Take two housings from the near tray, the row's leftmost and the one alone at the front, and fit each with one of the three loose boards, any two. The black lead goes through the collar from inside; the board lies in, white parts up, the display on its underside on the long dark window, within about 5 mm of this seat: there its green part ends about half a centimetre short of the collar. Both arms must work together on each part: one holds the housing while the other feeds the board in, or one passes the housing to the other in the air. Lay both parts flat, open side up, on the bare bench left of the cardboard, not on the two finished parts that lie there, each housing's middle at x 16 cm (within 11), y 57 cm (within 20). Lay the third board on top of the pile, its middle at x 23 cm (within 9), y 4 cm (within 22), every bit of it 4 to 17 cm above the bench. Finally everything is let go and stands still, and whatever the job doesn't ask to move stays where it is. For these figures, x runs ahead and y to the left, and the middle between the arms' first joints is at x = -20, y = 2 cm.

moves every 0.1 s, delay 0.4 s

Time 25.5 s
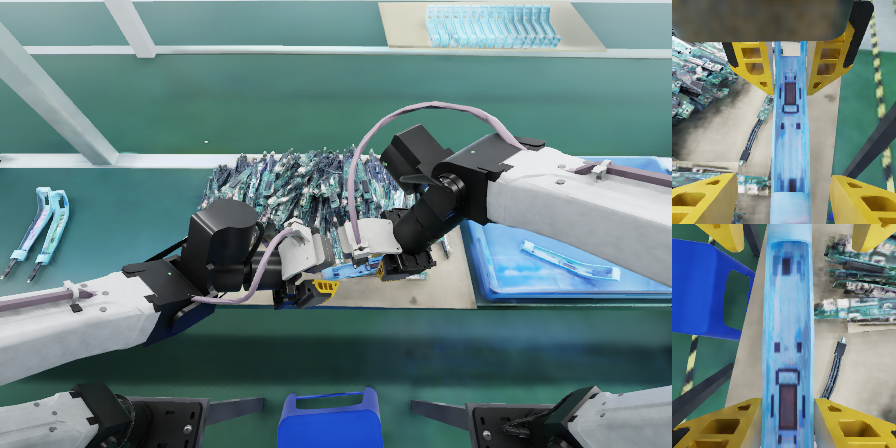C561 R518619295462592491477500597024 L500616293585548520522502403046

L497505498
L498503499
hold
hold
hold
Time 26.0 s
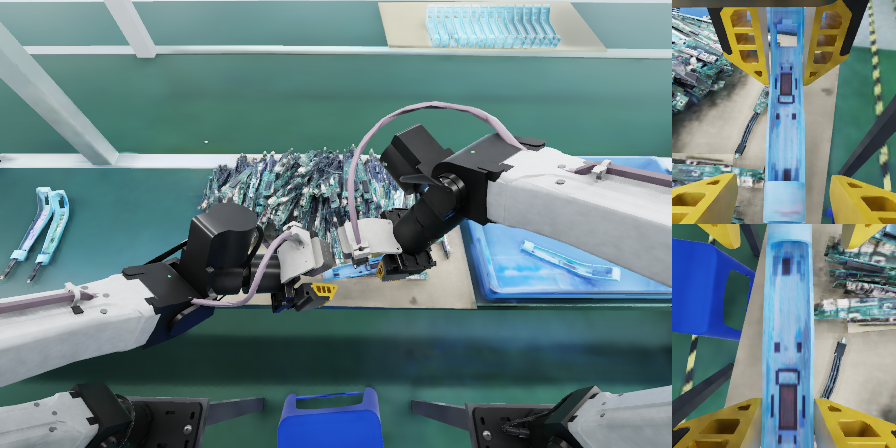C561 R518619295462592491477500597024 L499617292585549520522501403046

L500501501500500500463
L500501501500500500463
L500500500500500500483
L500500500500500500490
L500500500500500500490
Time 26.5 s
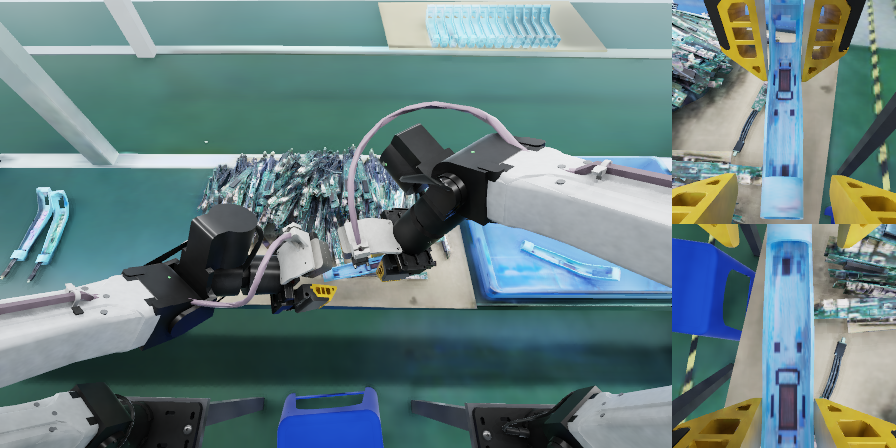C561 R518619295462592491477500597024 L499618292585549520522500403037

L500500500500500500490
hold
hold
R500500500500500500520
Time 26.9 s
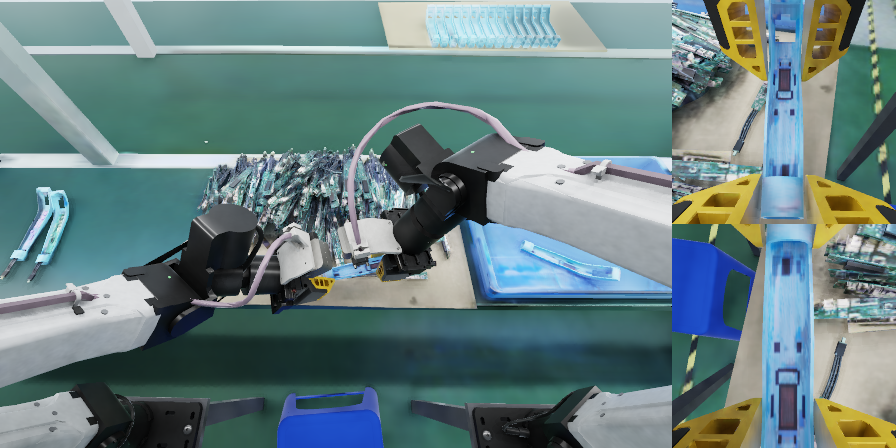C561 R518619295462592491477500597024 L499618291585550519522500402020

R500500500500500500520
R500500500500500500512
hold
hold
hold
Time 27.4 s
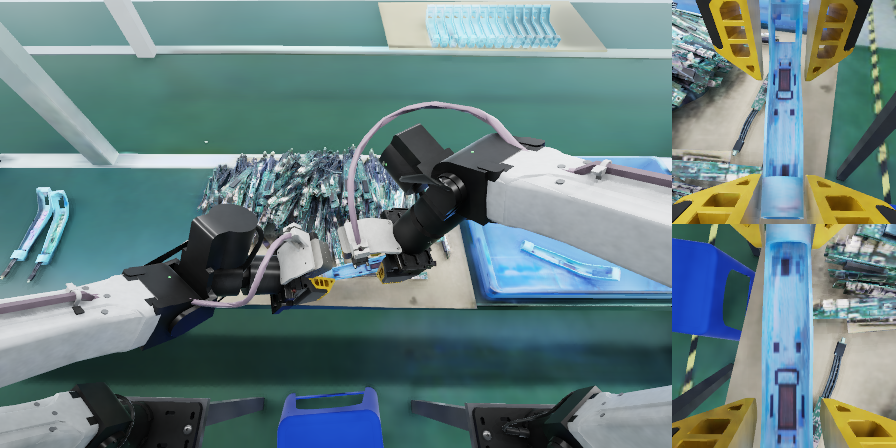C561 R518619295462592491477500597036 L499618291585550519522500402020

R497490505502500502500
R494480510505500503500
R493468511506500504500
R495461508505500504500
R497464504505500503500
R503461499505501503484
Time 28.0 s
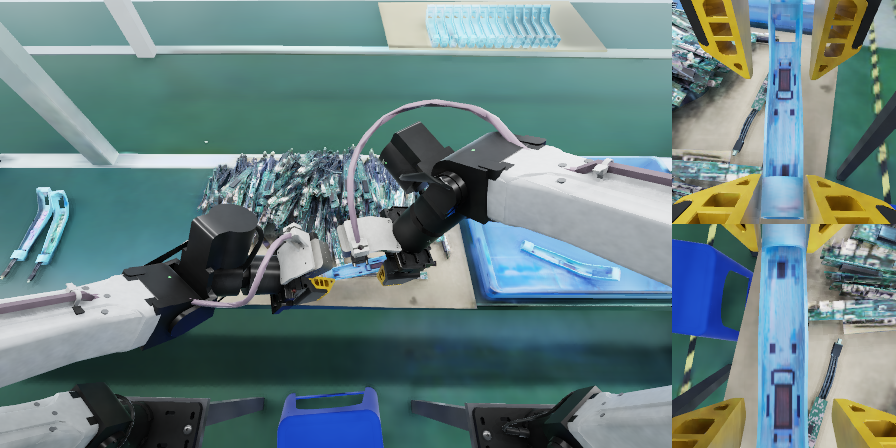C561 R517617297461592493477498597042 L499618291585550519522500402020

R510457493504502503484
R512454492505503504492
R522464490504506503500 L494498503501498500490
R533477484502509501500 L489497506501497500490
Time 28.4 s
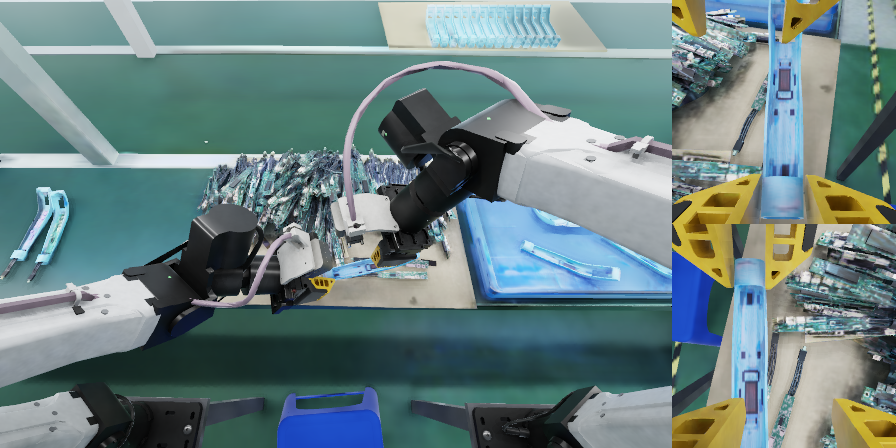C561 R514608300458591497477492597039 L499618291585550519522500402020

R542488480499511499500 L486494507502496499490
R537497480497509498500 L488490508503496498490
R533512480495508497500 L483488508504496498490
R533524479494507497500 L477487509504496498490
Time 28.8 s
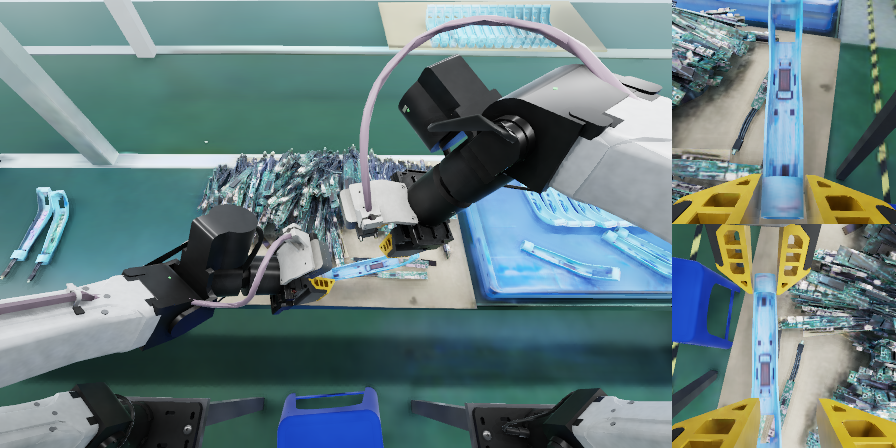C561 R518596298455589502479487597027 L498619291584550519523500403020

R536530475493507497500 L472487510504496498490
R528522480495506498500 L479487508504497498490
R519526485498503500500 L476489506504499498490
R513534487 L471490505504499499490
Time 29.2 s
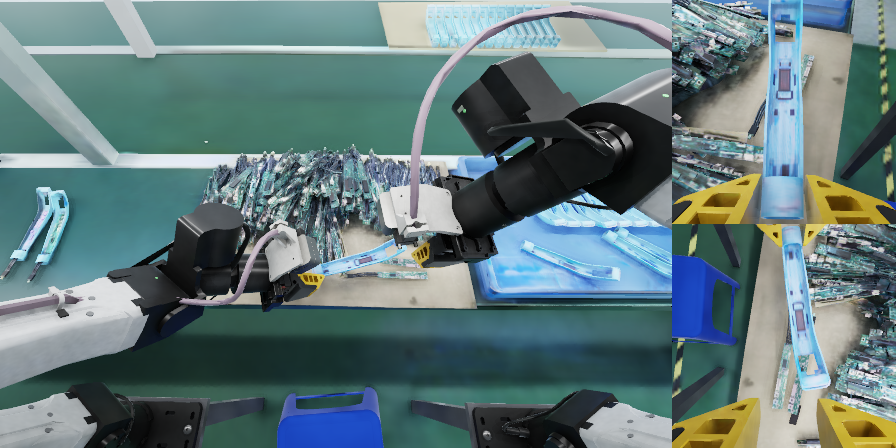C561 R528595292457590504486489598027 L493618294583550524528500404020

R514542485498500500500 L466489505504499499490
R509541493501501502500 L466490500504502500490
R504538502505503504500 L466493495503505500490
R501533505505504504500 L470493493504508500490
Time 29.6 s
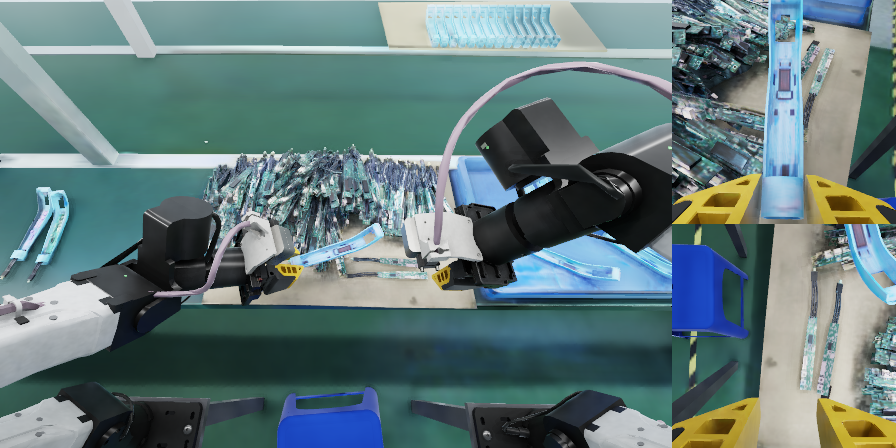C561 R536603288458591504492492599027 L484616297582550529533500406020

R502530503504505503500 L475489494506510498490
R503526502502505503500 L481484498509510497490
R505526500500506502500 L485480502511510497490
R506520496498505501500 L492482505511508498490
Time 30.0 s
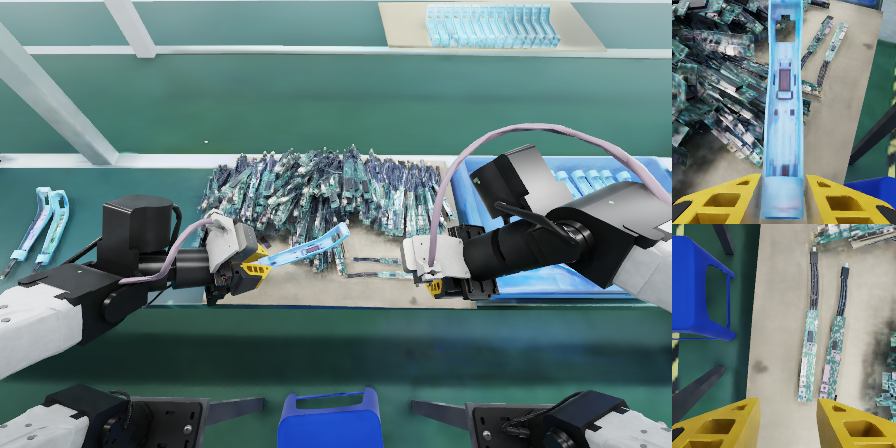C561 R537616290456589510492485599027 L470618296579554528536495407020

R506520495496505500500 L493485505511507498490
R505519497497505501500 L492487504508505498490
R506517497497505500500 L494488505506504498490
R506517495496505500500 L494488506507504498490
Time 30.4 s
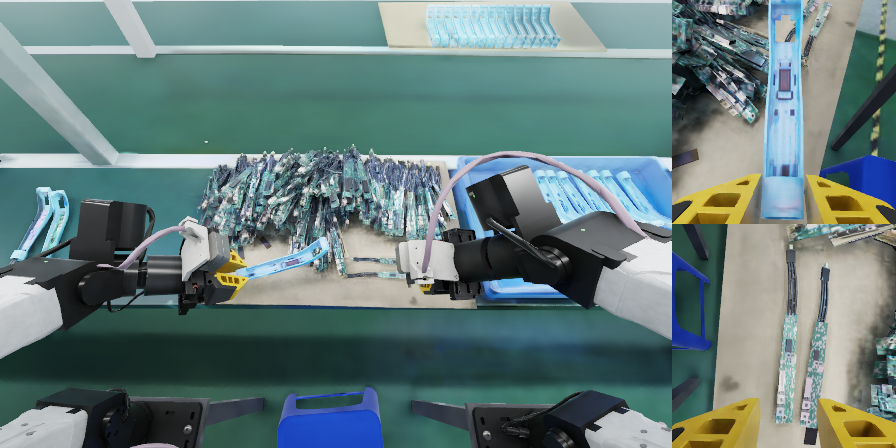C561 R535622294452586519495476597027 L462619292581555522530493405020

R506516497497505500500 L494488505506504498490
R506516496496505500500 L495489505506503499490
R507516495496504499500 L495488507507503499490
R507516495496504499500 L494488506506503499490
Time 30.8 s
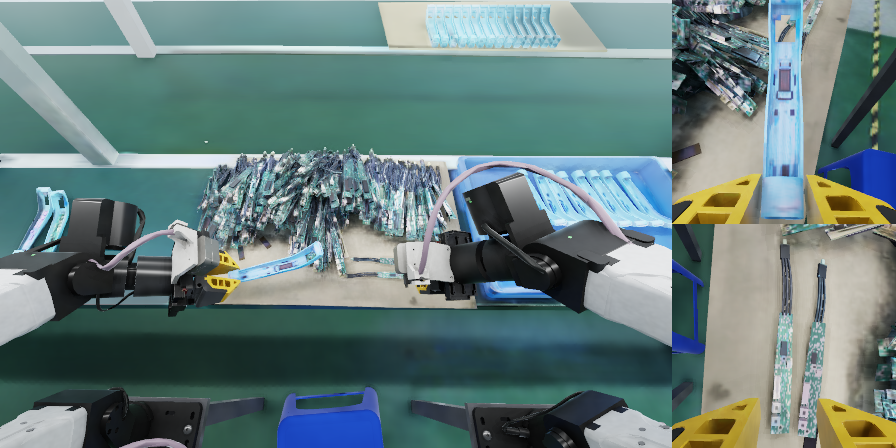C561 R535624295451585522497473596027 L460618290582554520527494404020

R507513496497504500500 L496489504506503498490
R506511497498504500500 L499490503506504498490
R506509496497503500500 L501490504506503498490
R507510493496503499500 L500490506505502498490
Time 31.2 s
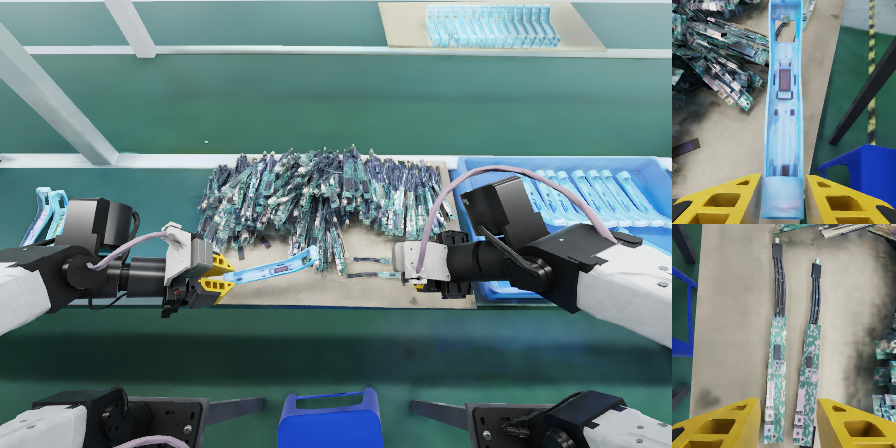C561 R534626297451584523497472596027 L458618289582554518525494403020

R507510493496503499500 L500490506504501498490
R507509493496503499500 L500490507504501498490
R507509493496503499500 L500490507504501498490
R507509493496503499500 L500490507503500498490
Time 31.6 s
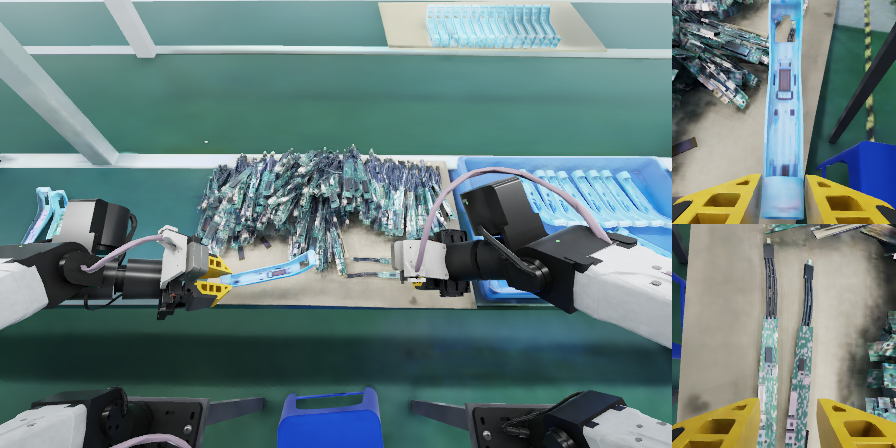C561 R534626298450583525498470595027 L457618288583554517522496403020

R506508493496503499500 L500492506
R504505496497502500500 L500495503
R502502498 L500497502
R501501498
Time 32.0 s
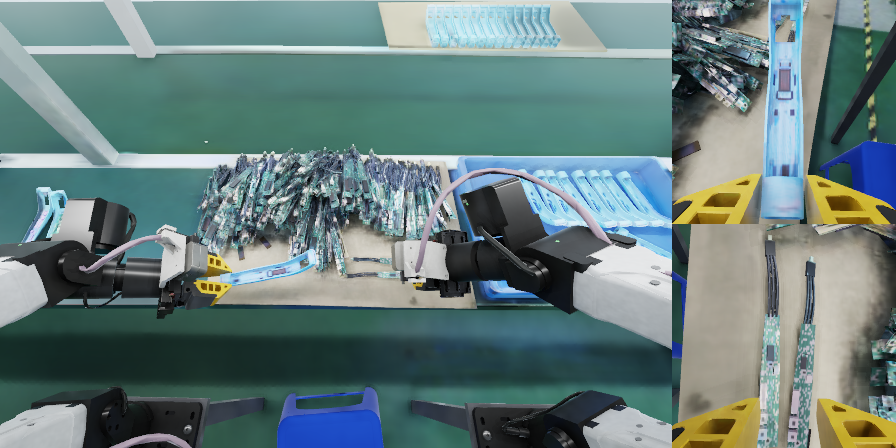C561 R535627297451584524499471596027 L457617289583552517521498402020

R500501498
R500501498
hold
hold
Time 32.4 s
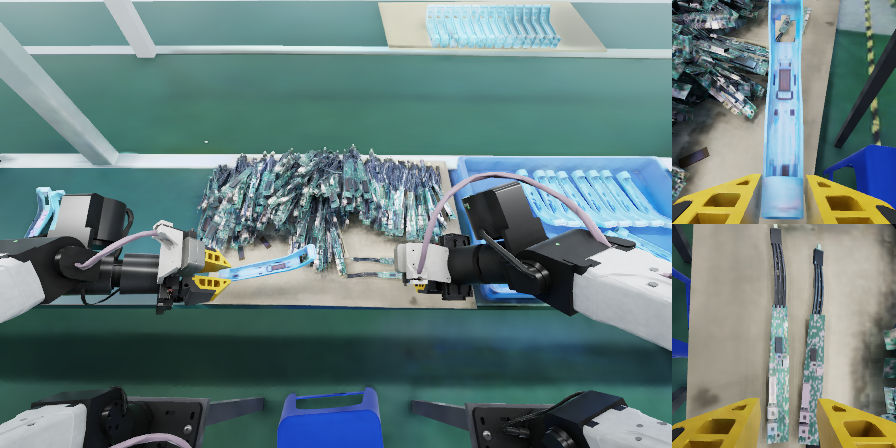C561 R536628296451584524500473596027 L457616290584551518521499402020

R504506496498501499500
R507512494497502499500
R507511495497502499500
R504511499
R502510502
R501511502
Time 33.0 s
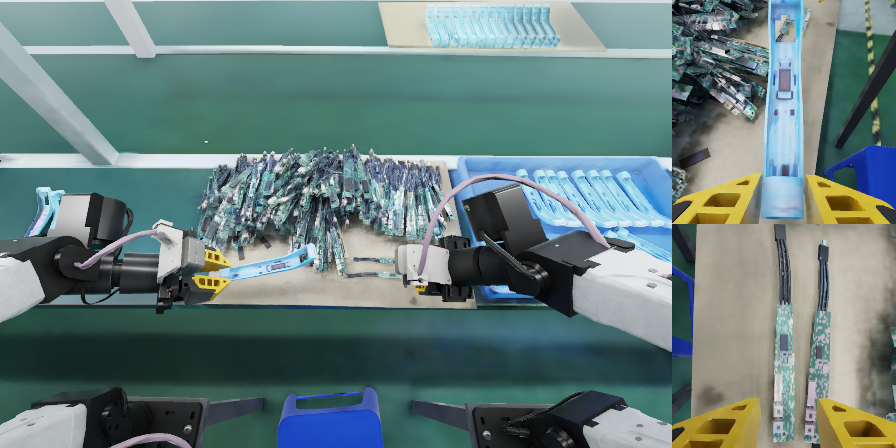C561 R536630295452585523501475597027 L457615290584551518521499402020

R500509503501499500500
R499507505502498501500
R498506505503498501500
R497503505503498501500
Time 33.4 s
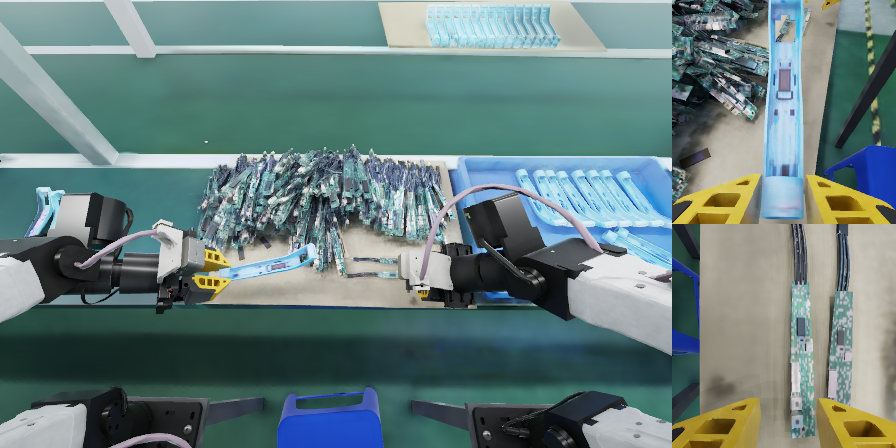C561 R538634294453586521503478597027 L457615290584551518521499402020

R496500506504497502500
R496498506504497501500
R497499503503497501500
R497499502502497501500
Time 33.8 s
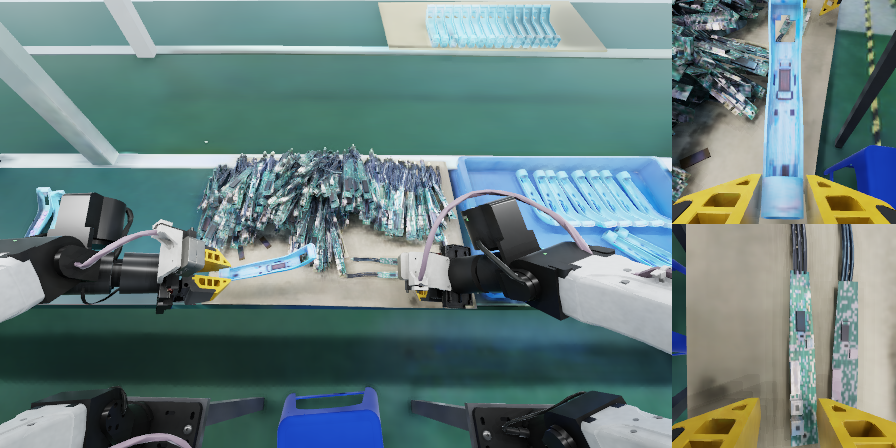C561 R539636295453586522504477597027 L457615290584551518521499402020

R497499502502497501500
R497499502502497501500
R497499502502497501500
R498499501
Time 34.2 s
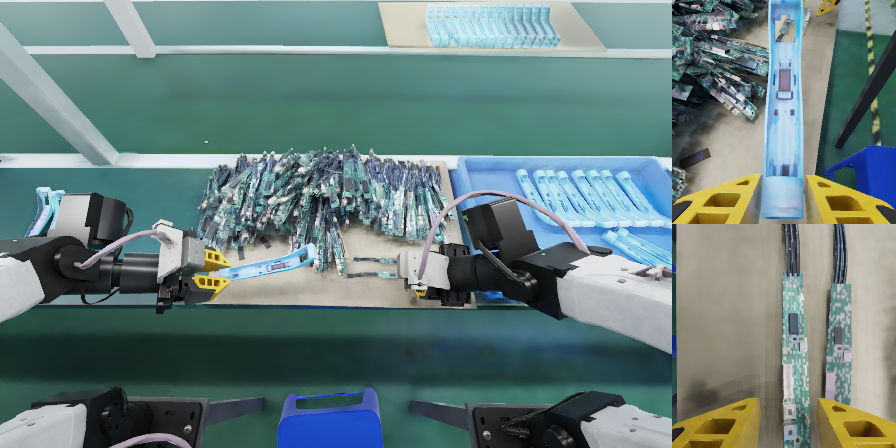C561 R538636296453585523504475597027 L457615290584551518521499402020

hold
hold
hold
hold
hold
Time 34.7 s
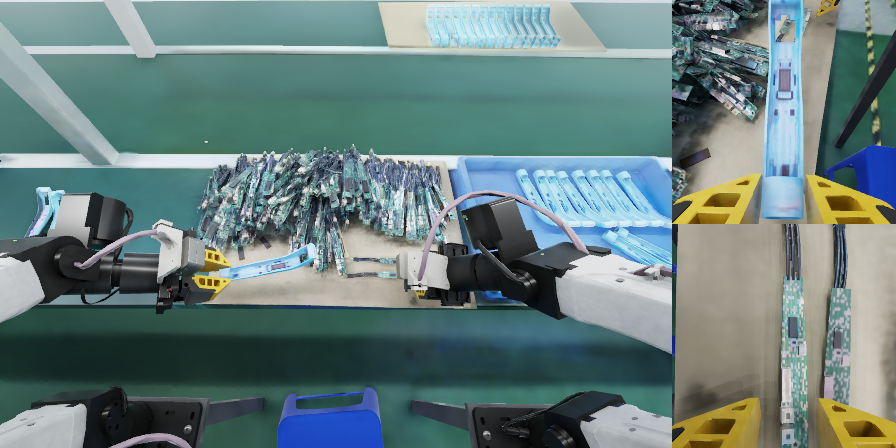C561 R538636296452584523501474597027 L457615290584551518521499402020

R502508497497501499500
R504516493495501498500
R503517495496501498500
R501514499499501499500
R501511500500501499500
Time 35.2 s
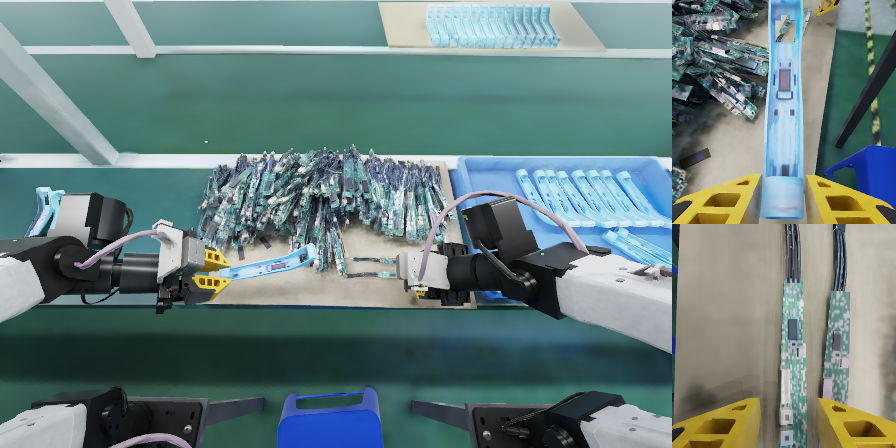C561 R538636296451584523501474596027 L457615290584551518521499402020

R503510500500501498500
R505511497498501497481
R506511495498501496481
R506509496498502496492
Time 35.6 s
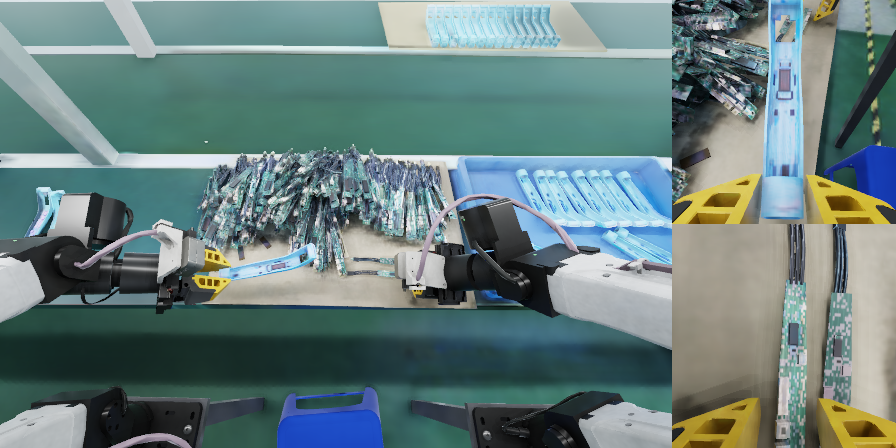C561 R536638298449582524501472596027 L457615290584551518521499402020

R506509496498502496495
R507509496498502495495
R507509496498502495495
R506508496498501496490
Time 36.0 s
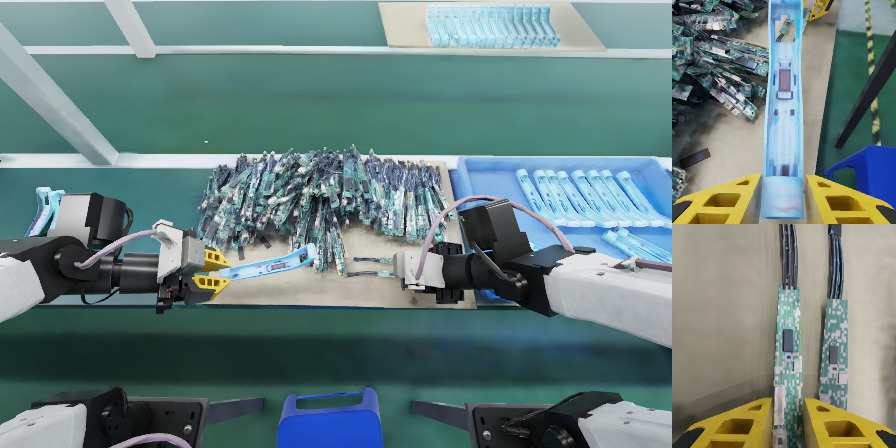C561 R536638298448582524501472596014 L457615290584551518521499402020

R506508496498501496490
R505503496500501497490
R505498495502501498490
R505491495505501499490
R505484495508501500490
R498470497512500503490
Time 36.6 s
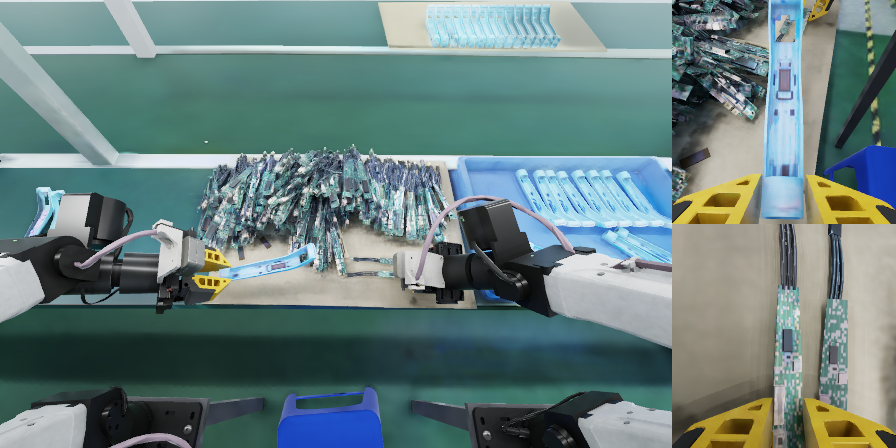C561 R536638298448582524501472596014 L457615290584551518521499402020

R491457499515498505490
R487447505515498506490
R488446510511499506490
R489444516510501506490
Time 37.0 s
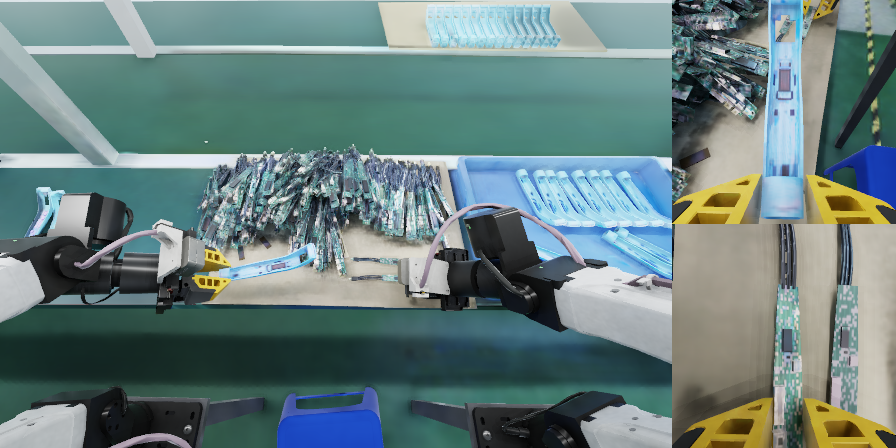C561 R538638296450582528502468595014 L457615290584551518521499402020

R487446520511501507490
R487442517508500505490
R487441510503498501490
R486439511503497501490
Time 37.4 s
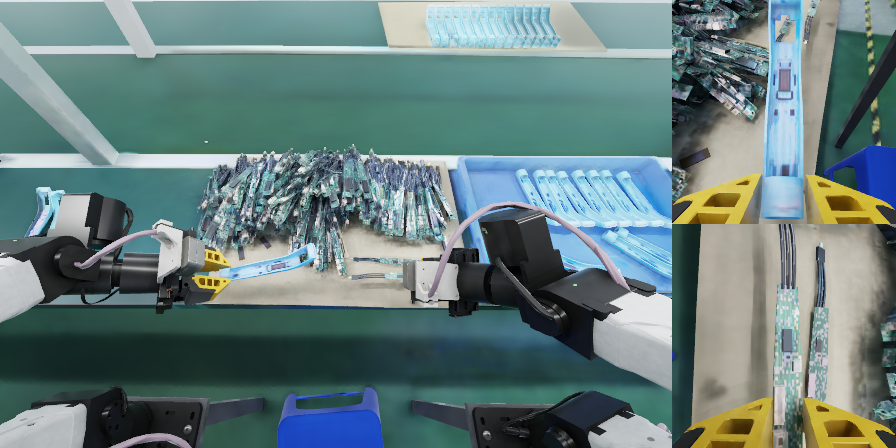C561 R537628294448578535501460592014 L457615290584551518521499402020

R485435513505495499490
R487437510504493495490
R488446509506493496490
R491451508505492493490 L510502490500505501490
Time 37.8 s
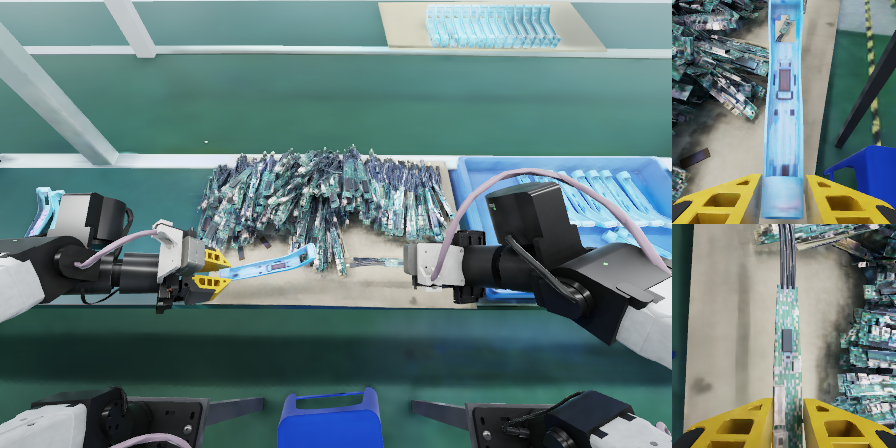C561 R535614297449579534499460592014 L457615290584551518521499402020

R495454504501491488490 L520504481500509501490
R496465506499490486490 L531506478499510501490
R497477509499491486490 L538510477497509500490
R500493506499492488490 L541514479492505501490
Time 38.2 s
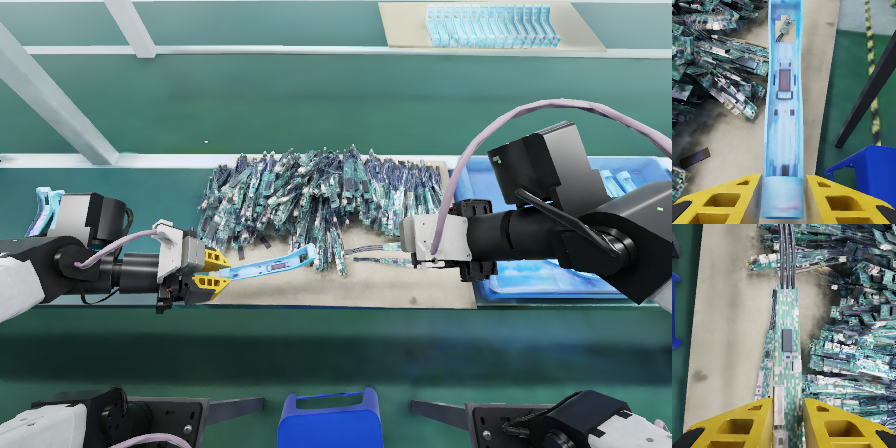C561 R534602297455585527491465593014 L457616290584552518521499402020

R500499505500493491490 L541516481488503502490
R499497503502494495490 L532515484487500503490
R492494504503495500490 L533509494489497500490
R485493503503495505490 L538502501493495498490
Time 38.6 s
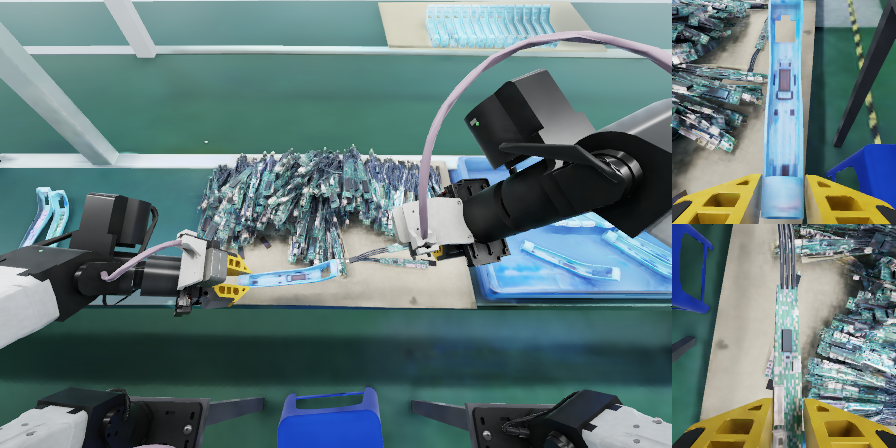C561 R535598297468593516479476595014 L468615287585551511509506401020

R480494501502495508490 L542498504494495496490
R472494496500494513490 L535494502494496495490
R465497490496492516490 L534491500495498494490
R460497486494491519490 L534487500498500493490
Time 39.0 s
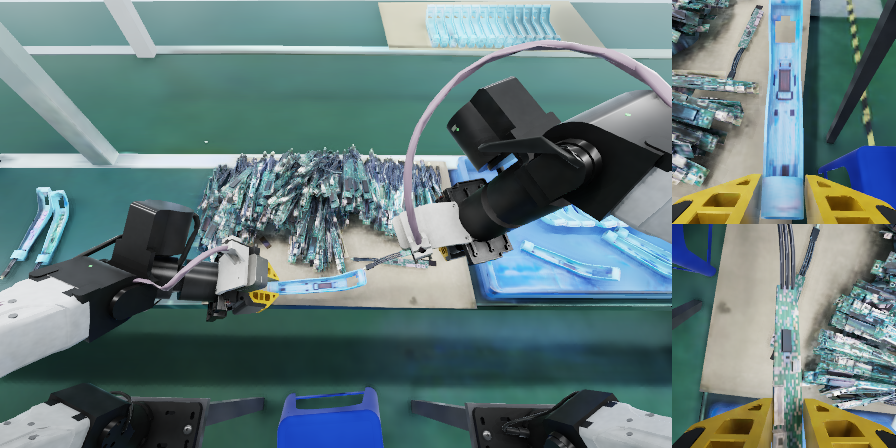C561 R541602299485597517474480594014 L478620286582556510511501401020

R457497485493490521490 L534484501501501493490
R456497483493490521490 L533479502503503492490
R456496482492490522490 L531475502505505491490
R456495482492490522490 L531472503506506490490
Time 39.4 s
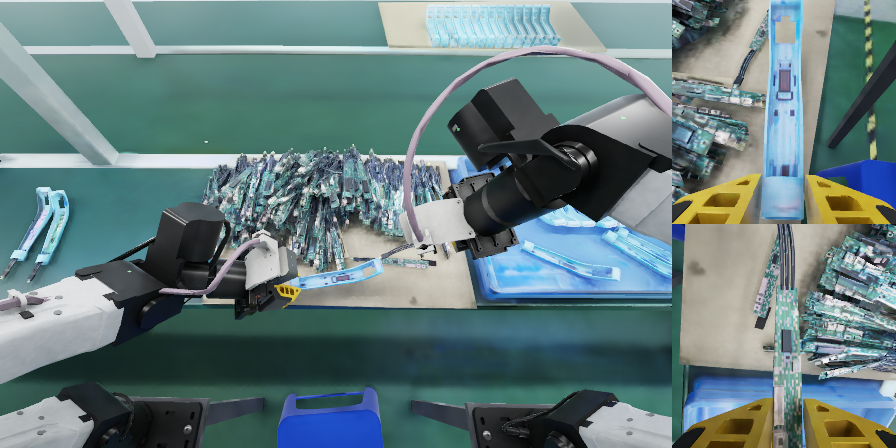C561 R545603303494597524475475594014 L485623289579559515521496402020

R456495483493490521490 L532470504507506489490
R457495483493490521490 L532469504507506489490
R457495483493490521490 L531470503507507489490
R458495483493491520490 L530471503507507490490
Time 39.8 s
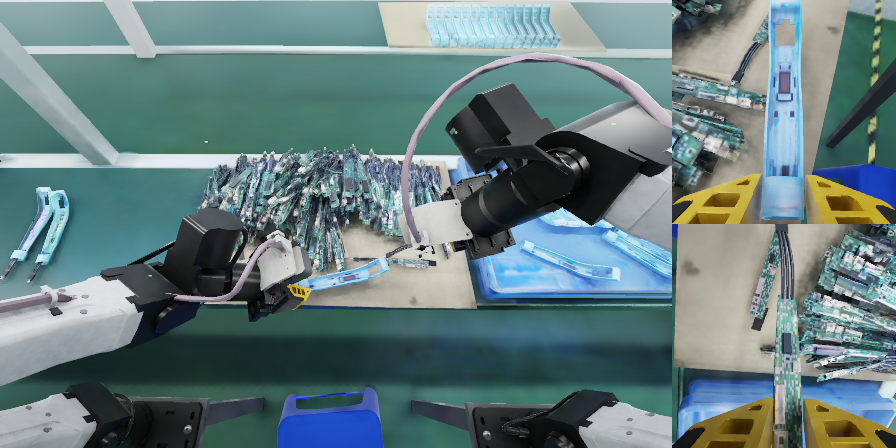C561 R545604304494597525475475593013 L489626290577562517527493404020

R461494484494491519490 L528474501506507491490
R467493486494493516504 L523478499505506492490
R470492489495494515500 L518483497504506494490
R470490489496494515500 L515486496503506495490
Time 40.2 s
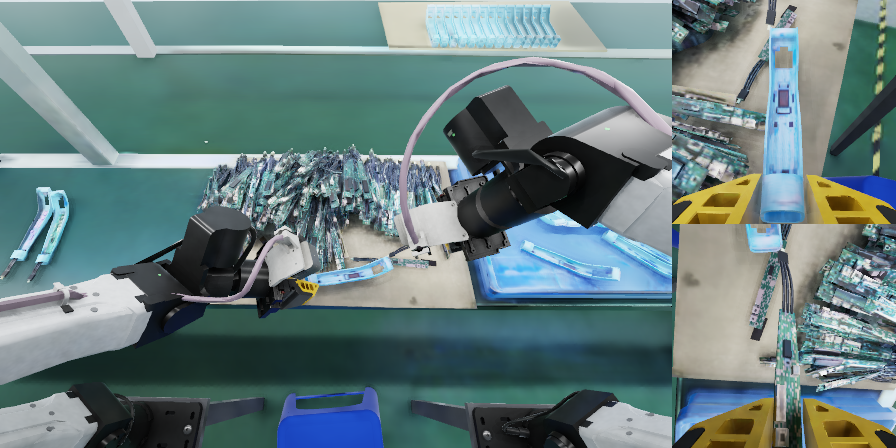C561 R543605303490597524474474593013 L492624291578559520528495404020

R471489489496494515500 L515486497503506495490
R472489490496494515500 L514487496503506495490
R474490490496495515500 L514487496503506495490
R478490492497496513500 L512489496503505496490
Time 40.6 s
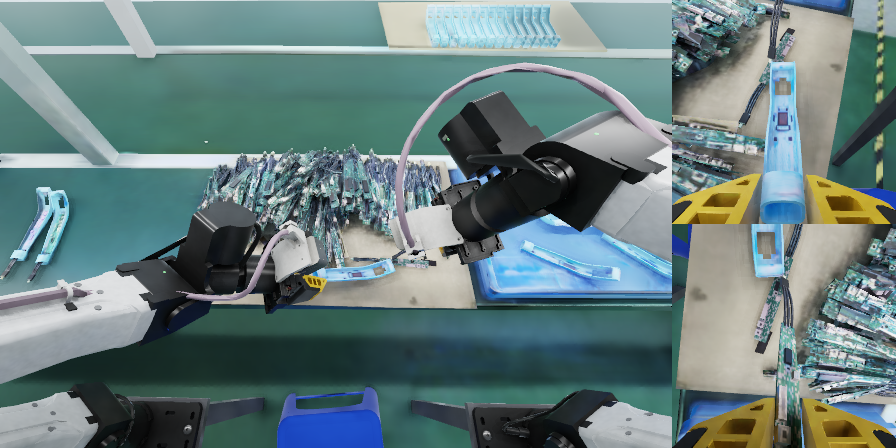C561 R541606302488597522473475593012 L495621292580556520527496404020

R485491496498498510500 L509491496502504497490
R494492500500500505500 L505495495500503498490
R501493504 L501499496
R504495505503502499500 L500501496
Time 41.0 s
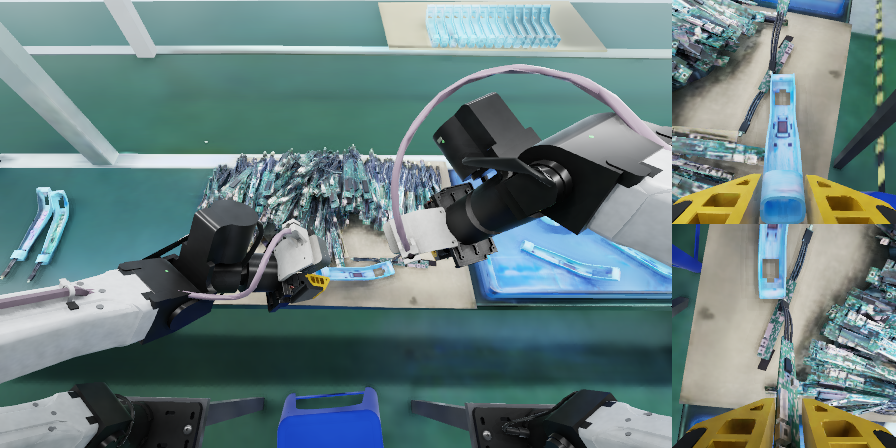C561 R536606300480596518471476593012 L497619293581555520526498403020

R506497506503502498500 L499501497
R507498506503502497500 L499502496
R506499506503502497500 L499503497
R506499505502501497500 L498503498
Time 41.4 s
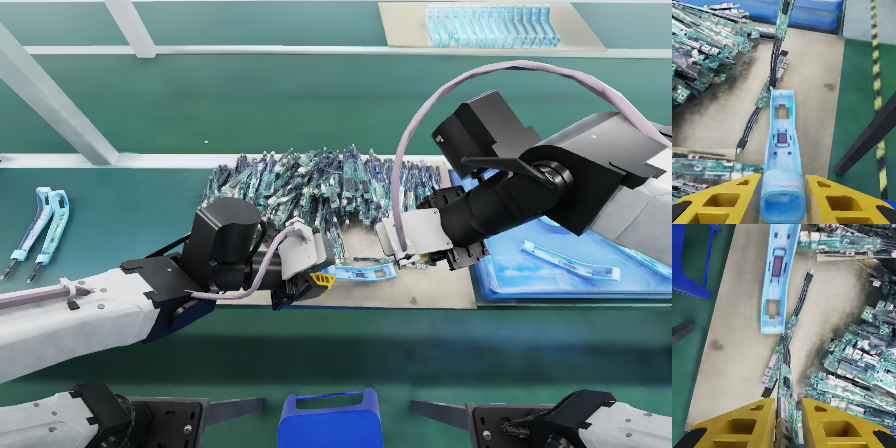C561 R532604298471595514470477593012 L499617293583552519523499403020

R508503501500501496500 L494505506501496502490
R507504500500501496500 L494505508501495503490
R507504499500501496500 L494506508501495503490
R506504499499501497500 L494505507501495503490
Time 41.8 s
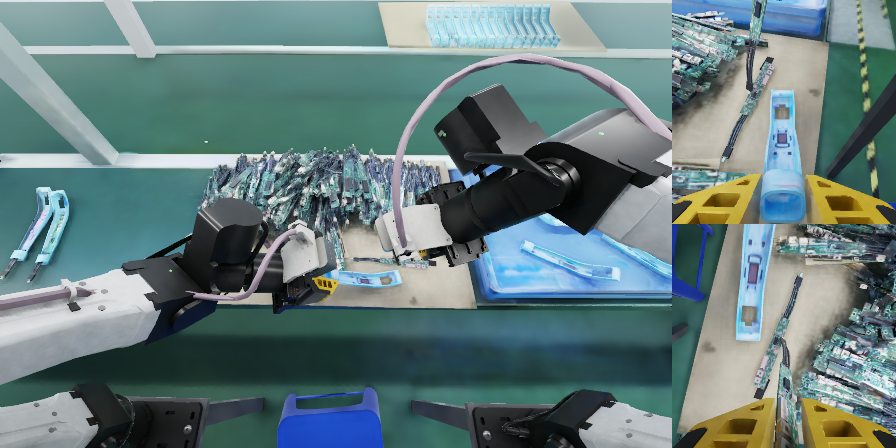C561 R531603299470594517471474592012 L501616290585550513518496402020

R504504498 L495505505501496502490
R502503498 L496504503
R501503499 L497503501
R501503499 L497503500
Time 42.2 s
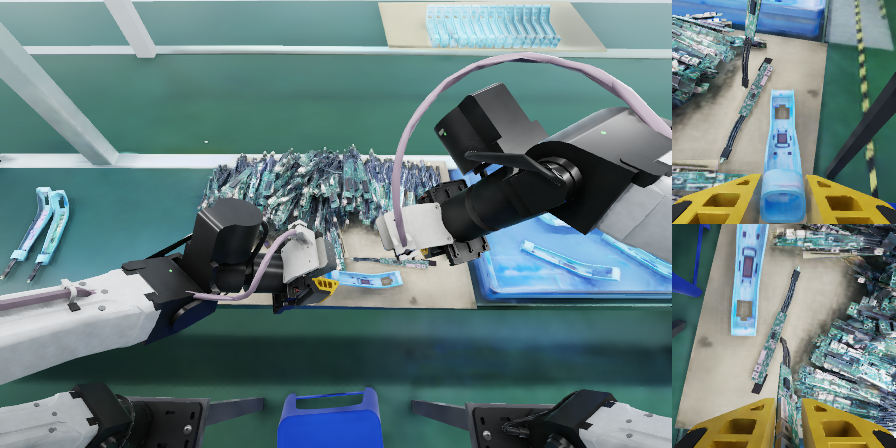C561 R532603300472594518471474592012 L500616290585551515519497402020

R501503499 L498503499
R501503498 L498503498
R500502498 L498502499
R500502498
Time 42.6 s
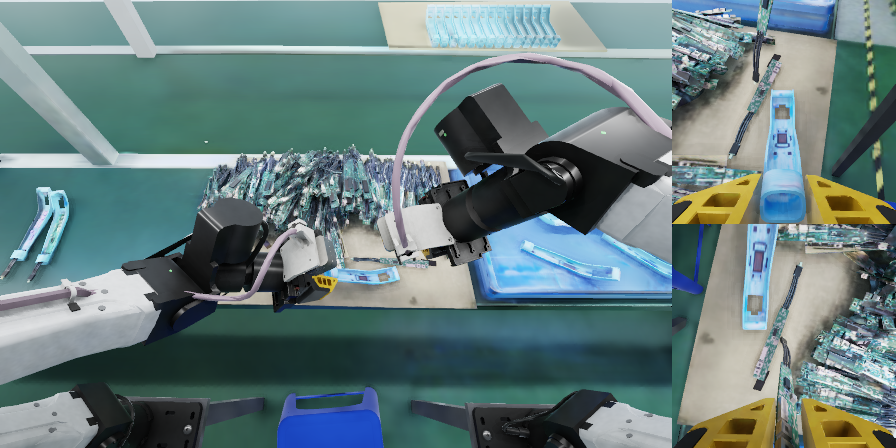C561 R533603300473595518471474592012 L500617291584552517521498402020

R500502499
R500502499
R500502499
R500502499
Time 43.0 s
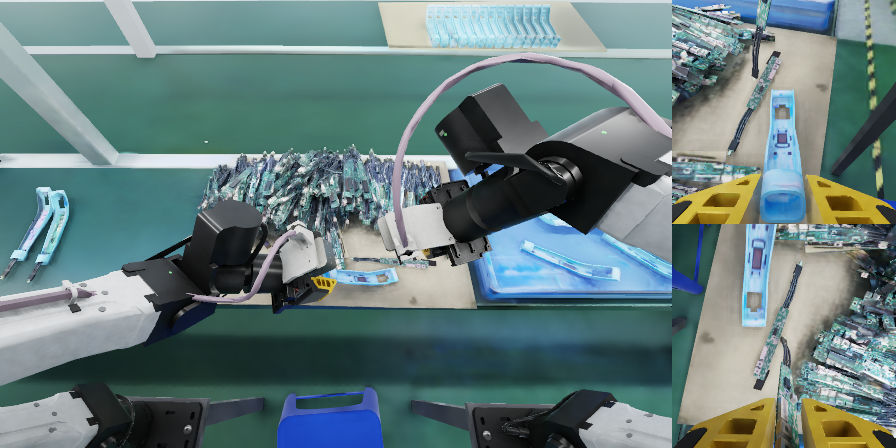C561 R533603300473595518471474592012 L499618291584552517521498402020

R500502499 L497488501502500498490
R500502499 L494477502505499496490
R500502499 L485468503506498495490
L477468501506498496490
L481479499504499498490
L477490500501500500490
L469502503498499503490
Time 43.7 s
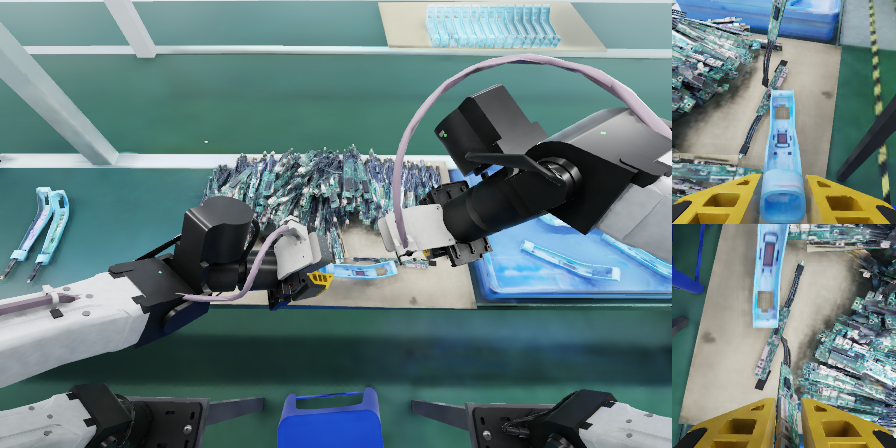C561 R533603299473595518471475592012 L498613292585549521524501403020

L462505505497498504490
L475501502
R498500500 L474502499501504501490
R497500501 L467505500500505502490
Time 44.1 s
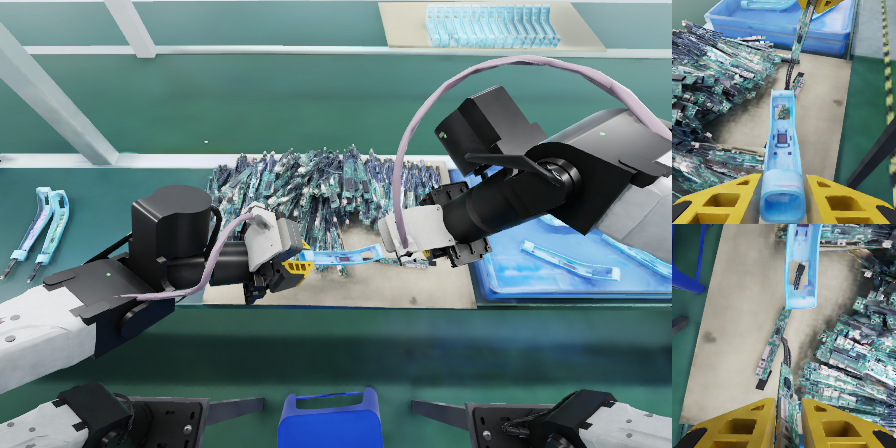C561 R533603299473595518471475592012 L489606294584547527530502405020

R497499501 L469503500501506502490
R495499501498500502500 L473500498504510501490
R492499501497501503500 L472499498505512500490
R489498500496502505500 L470506497503512499490
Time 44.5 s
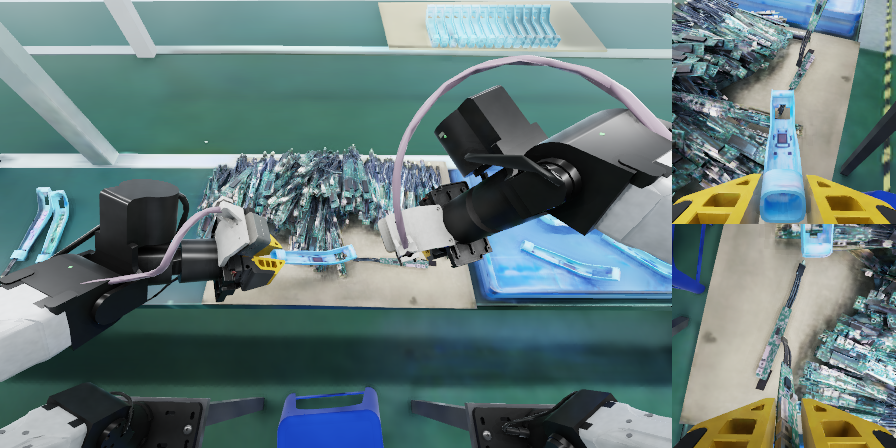C561 R533604299474595518471475592012 L477608295582551526533496406020

R488495500496503506500 L471512496503512498490
R489493500497502505500 L485503499507512497490
R487492500496503506500 L493503498510513495490
R485491501496503508500 L495507494509514495490
